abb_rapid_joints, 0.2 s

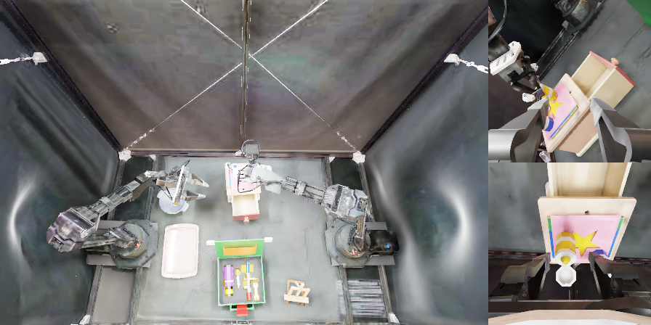R joints -22 20 -14 -20 72 65, 255 -30 176, 39 7 -92, -10 99 3, 53. L joints 60 -17 51 -88 57 -12, 168 153 221, -6 -94 -35, -64 30 -71, 43. Camera -204 20 1248, 43 -2 -90, 0 -100 2
T_ROB_R: MoveAbsJ [-22.5,19.7,-14.1,-20.2,72.1,65.4], vmax, fine, tool0;
T_ROB_R: g_MoveTo 53.2;
T_ROB_L: MoveAbsJ [60.5,-17.4,50.5,-87.6,57.2,-12.1], vmax, fine, tool0;
T_ROB_L: g_MoveTo 43.3;

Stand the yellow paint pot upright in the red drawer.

T_ROB_R: MoveAbsJ [-23.2,20.8,-12.5,-20.4,70.9,65.6], vmax, fine, tool0;
T_ROB_R: g_MoveTo 54.0;
T_ROB_L: g_MoveTo 43.7;
